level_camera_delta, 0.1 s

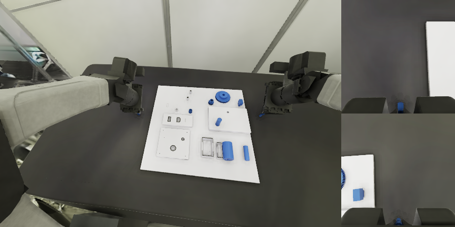R 330 468 292, 10 86 50, 98 0 -19, 9. L -153 482 315, 4 87 49, 100 0 -8, 6. Camera 512, -4 84 53, 100 4 0

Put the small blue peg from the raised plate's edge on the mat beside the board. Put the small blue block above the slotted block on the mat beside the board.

R503514492498500499491 L499506496501501500494
